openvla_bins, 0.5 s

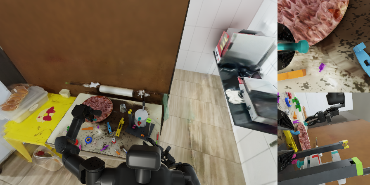R 58 406 1109, -76 -54 37, 62 -39 68, 40. L -454 258 1281, -5 55 84, -16 82 -55, 15. Camera 1207, 2 -68 -73

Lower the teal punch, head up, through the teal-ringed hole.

128 128 128 128 128 128 96 230 109 79 145 182 65 0
